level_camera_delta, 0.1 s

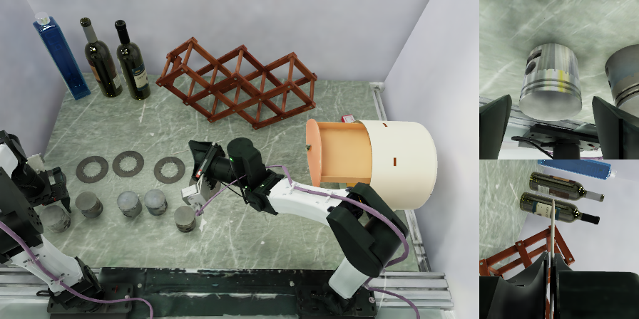R -89 740 484, -87 26 41, -28 -96 1, 2. L -467 885 357, 1 100 -1, 88 0 47, 81. Camera 944, 4 85 52, 100 -4 0

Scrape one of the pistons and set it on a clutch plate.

R500500500500500500498 L500500500500500500497
